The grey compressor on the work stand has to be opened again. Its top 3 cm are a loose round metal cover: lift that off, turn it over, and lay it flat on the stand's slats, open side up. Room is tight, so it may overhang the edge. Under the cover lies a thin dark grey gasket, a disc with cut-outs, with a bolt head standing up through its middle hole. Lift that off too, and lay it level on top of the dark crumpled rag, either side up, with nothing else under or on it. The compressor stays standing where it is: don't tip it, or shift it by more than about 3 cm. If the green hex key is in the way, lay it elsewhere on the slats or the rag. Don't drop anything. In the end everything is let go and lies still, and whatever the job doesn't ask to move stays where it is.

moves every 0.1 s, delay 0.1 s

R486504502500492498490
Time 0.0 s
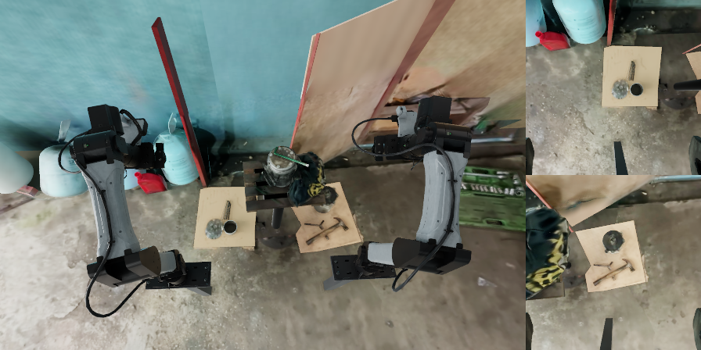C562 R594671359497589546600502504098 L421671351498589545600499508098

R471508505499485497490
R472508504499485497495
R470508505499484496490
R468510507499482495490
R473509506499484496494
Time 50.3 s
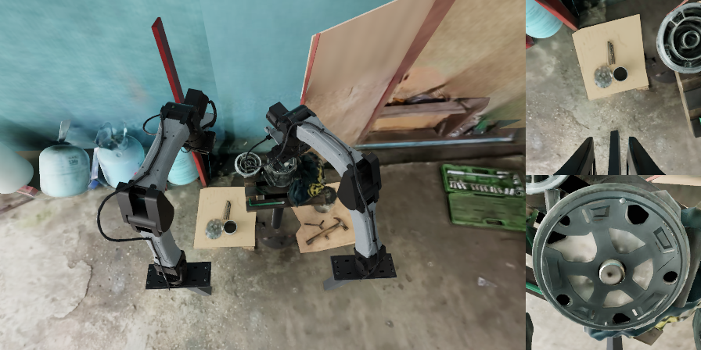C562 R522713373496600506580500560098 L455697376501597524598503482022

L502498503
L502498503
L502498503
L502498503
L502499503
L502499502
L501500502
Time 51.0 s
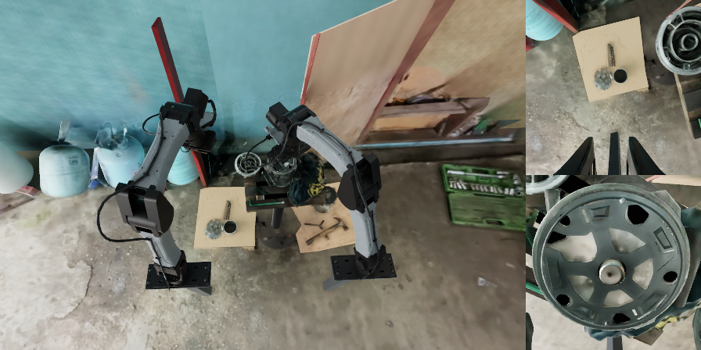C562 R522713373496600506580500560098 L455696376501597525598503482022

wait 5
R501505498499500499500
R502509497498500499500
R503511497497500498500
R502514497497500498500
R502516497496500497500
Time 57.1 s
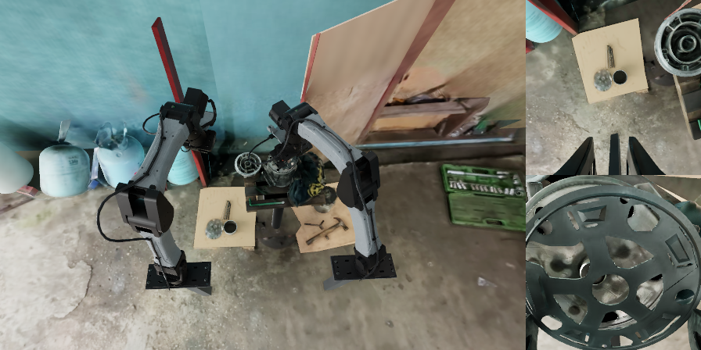C562 R527713374497600502580501560092 L455696377502597525598503482022

R535481502505498503500
R534484503505496503500
R540485502504496503500
R529481504506497503500
R528483504506497504500
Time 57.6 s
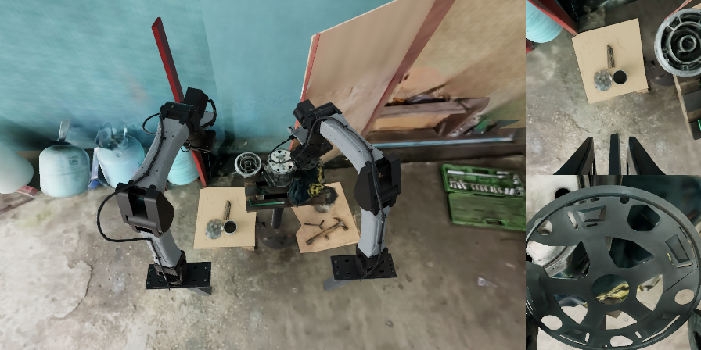C562 R544714373499600500581501559092 L455696377502597525598503482022

R529488503506496503500
R536493501505496503500
R530504504506497503500
R517514505507497503500
R503513506507496503500
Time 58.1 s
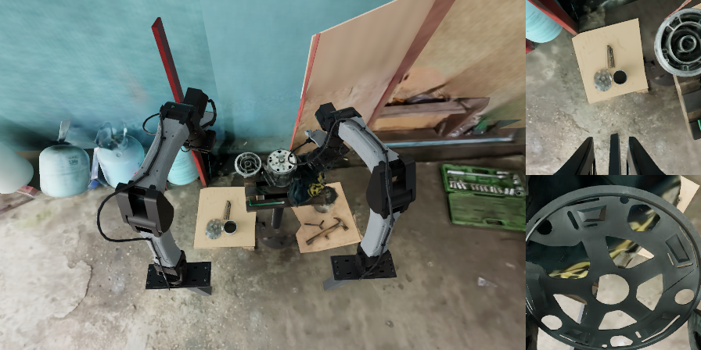C562 R559719372499600498581502559092 L455696377502597525598503482022

R493513510508497503500
R489509513509498504500
R490506512508498504500
R486504510506499503500
R483502510505499503500
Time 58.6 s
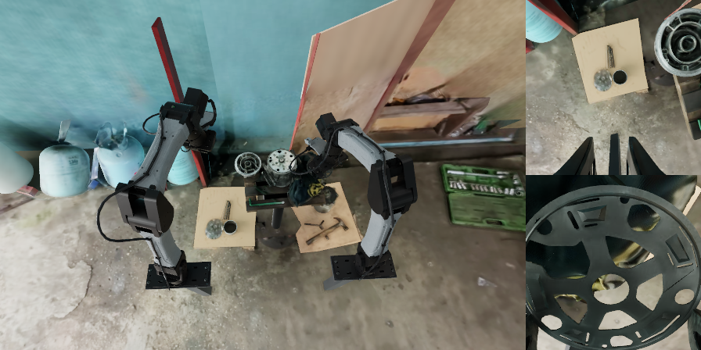C562 R559728372498600500579501561092 L455696377502597525598503482022

R482502509504499502500
R484503507503500502500
R487501506503501502500
R488499506503501502500
R489498505
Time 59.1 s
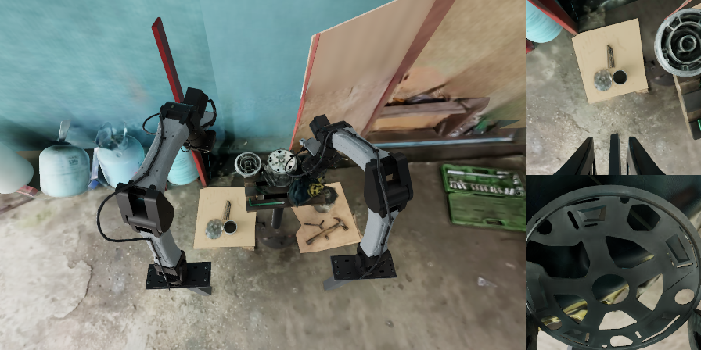C562 R555731374497600503578500563092 L455696377502597525598503482022

R489499504
R489499505
R490498505
R491496505
R492495505
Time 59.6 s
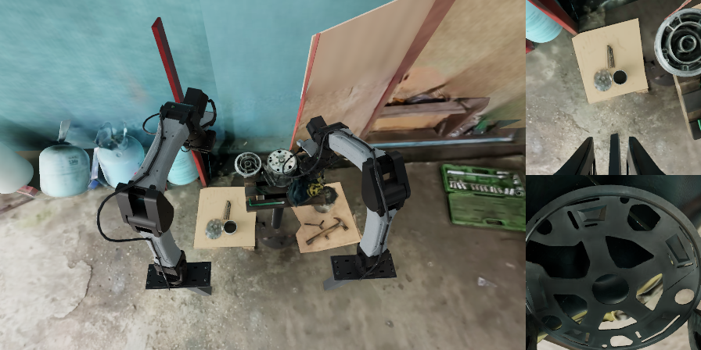C562 R553733374497600503578501562092 L455696377502597525598503482022

R493494505
R493494505
R494494505
R494494505
R494494505
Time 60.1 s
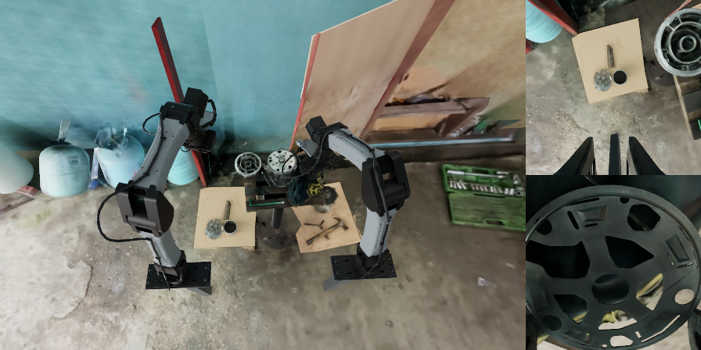C562 R552733374497600503578500562092 L455696377502597525598503482022

R494494505
R494494505
R494494505
R495494505
R497495504
R499497503
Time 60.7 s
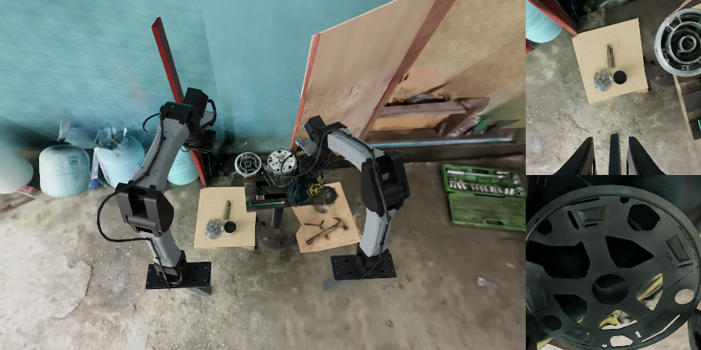C562 R551732375496600504578500562092 L455696377502597525598503482022

hold
hold
hold
hold
hold
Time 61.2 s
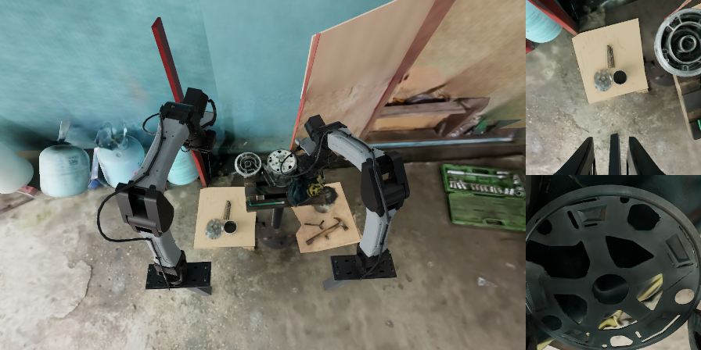C562 R551732375496600505579500562092 L455696377502597525598503482022

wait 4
R500499500500500500514
R500499500500500500506
R500499500500500500505
hold
hold
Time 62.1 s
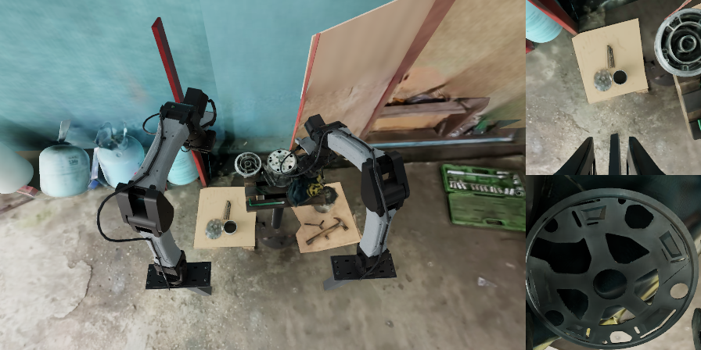C562 R550732375496600505579500562097 L455696377502597525598503482022

hold
R503498496
R505495494
R507490491
R508484488
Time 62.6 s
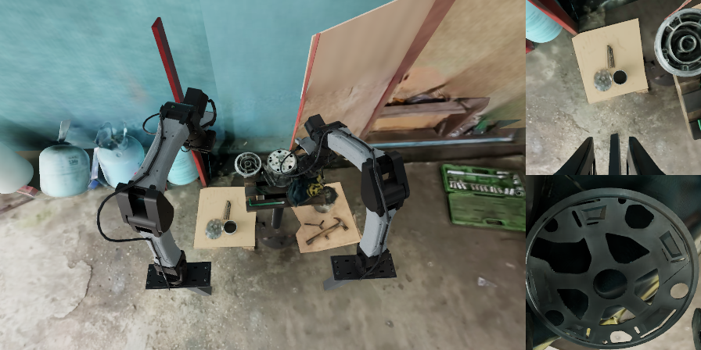C562 R550732375496600505579500562097 L455696377502597525598503482022

R510470487
R511459486
R510445489505500503500
R509435492509500507500
R508437492511499509500
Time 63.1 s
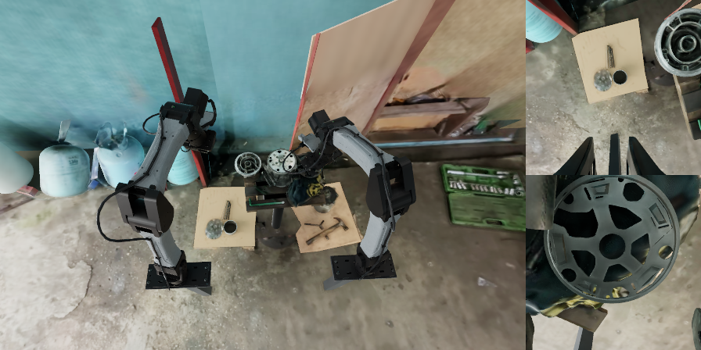C562 R552721373495600507579500561097 L455696377502597525598503482022

R506444493511499510500
R504466494507499506500
R502484495503499503500
R501494497
R501496498
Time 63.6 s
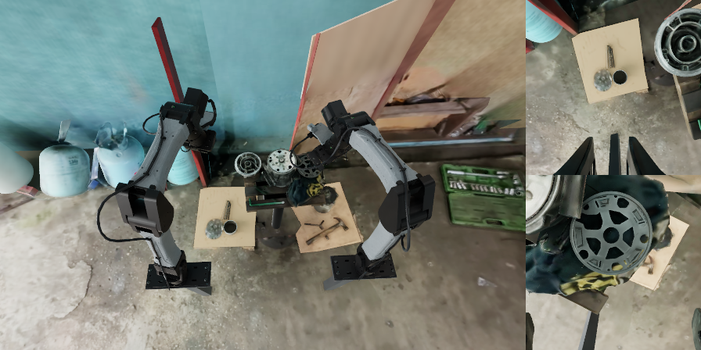C562 R553705371486598516579501561097 L455696377502597525598503482022

R502496499
R501495499
R501495499
R502495499
R501495500
R501495500
R501495500
R501495500
R501495500
R501495500
R501496500
R501496500
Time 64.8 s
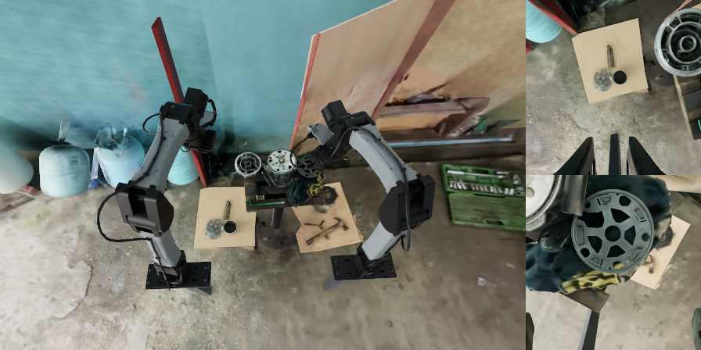C562 R554705370486598516579501562097 L455696377502597525598503482022

R501496500
R501497500
R501498500
R501498500
R501498500
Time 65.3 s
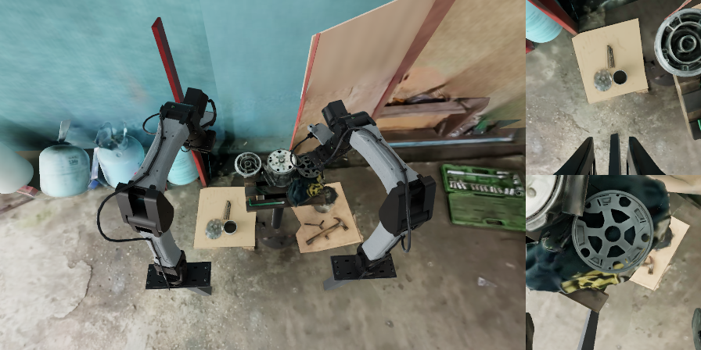C562 R554705370486598516578501562097 L455696377502597525598503482022

R501498500
R501498500
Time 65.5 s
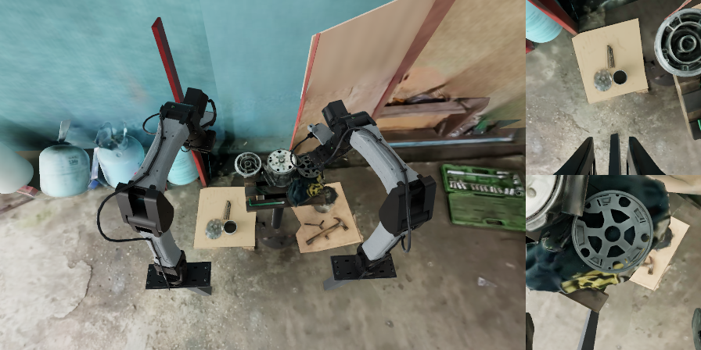C562 R554705370486598516578501562097 L455696377502597525598503482022

done
